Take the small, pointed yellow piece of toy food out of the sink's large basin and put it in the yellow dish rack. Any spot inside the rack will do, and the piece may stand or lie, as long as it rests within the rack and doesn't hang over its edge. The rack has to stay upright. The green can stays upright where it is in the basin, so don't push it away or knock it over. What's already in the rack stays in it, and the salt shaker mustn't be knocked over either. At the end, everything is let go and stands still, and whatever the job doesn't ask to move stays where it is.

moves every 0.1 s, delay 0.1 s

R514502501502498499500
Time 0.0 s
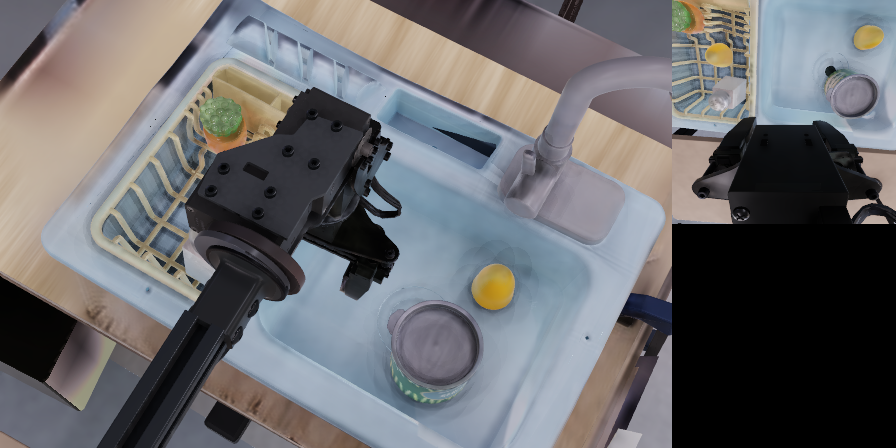C567 R496643304493600496409495541050

R528503504506496496500
R537506505507497496500
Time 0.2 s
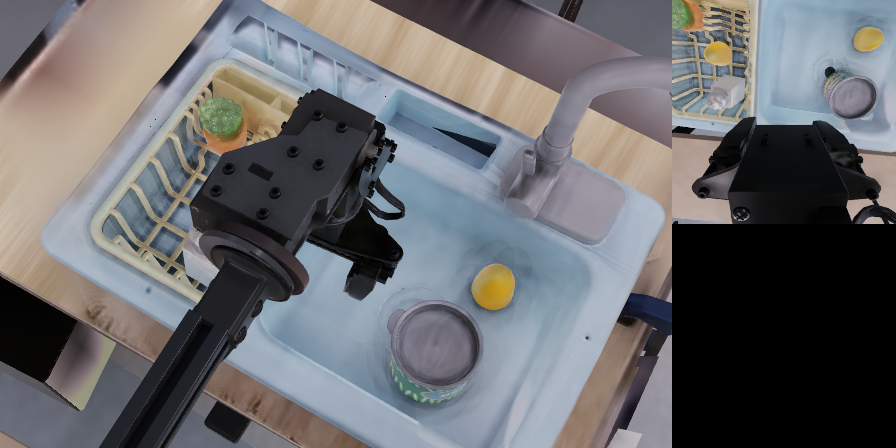C567 R501645304495600499408496538050

R539507504506498496500
R535506504505499497500
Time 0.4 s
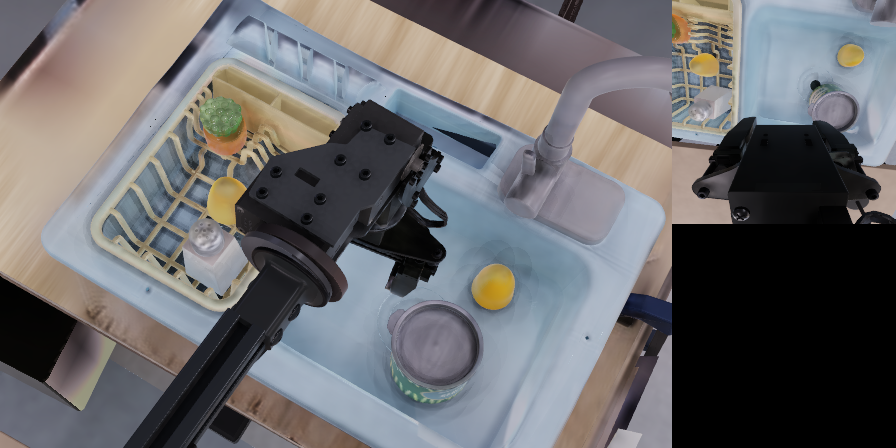C567 R508646305497600502407496537050

R533509504505498497500
R536511505506497497500
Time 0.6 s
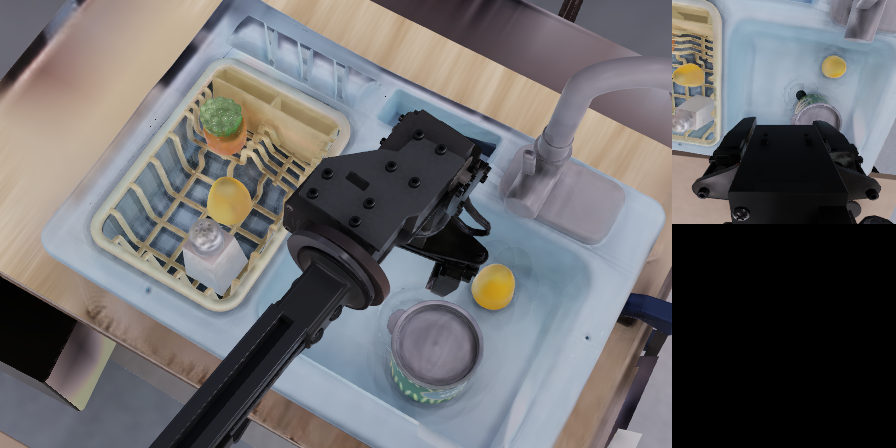C567 R514648306498600505406496534050

R532510504505498497500
R529514502504499497500
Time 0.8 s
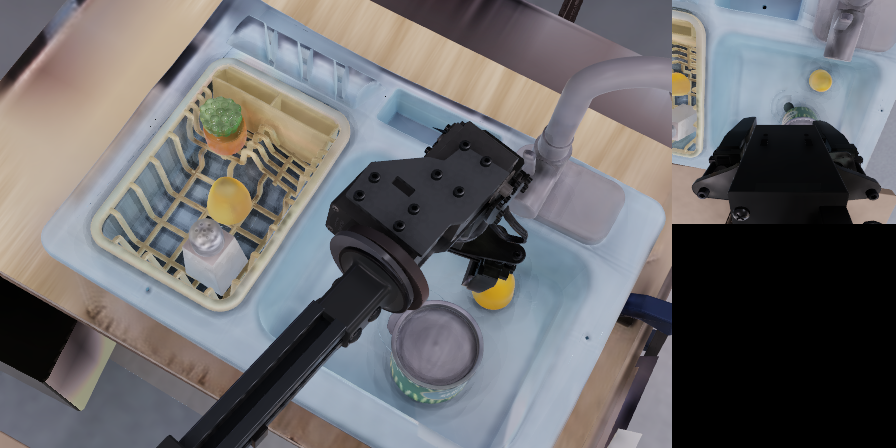C567 R518650307498600507406496534050

R525516503505498496500
R522515503504498497500
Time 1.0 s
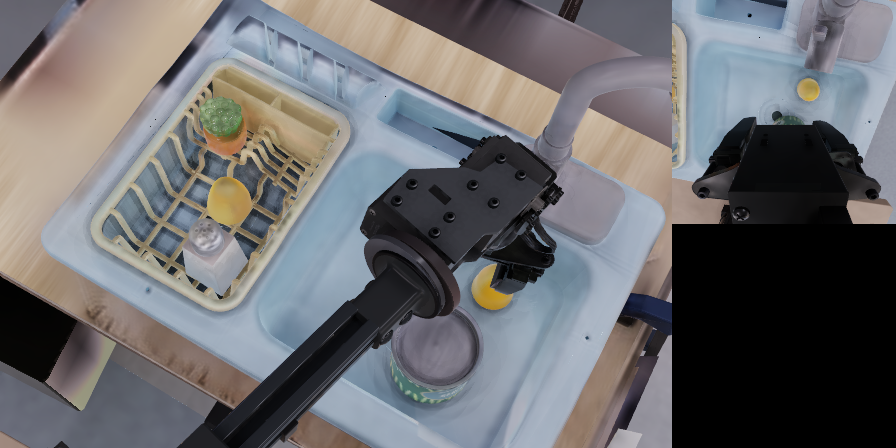C567 R523654308500599510405497532050

R518512501503498498500
R513512501503498497500
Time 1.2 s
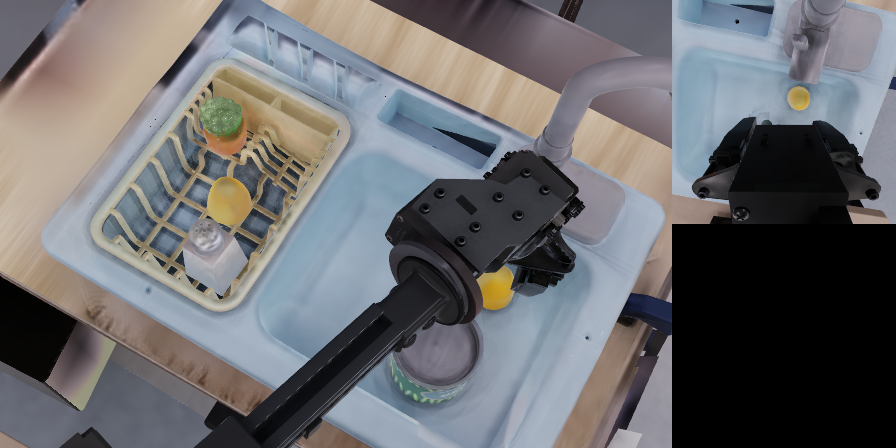C567 R526657308500599512405497531050

R508510501504499497500
R505508501503498498500
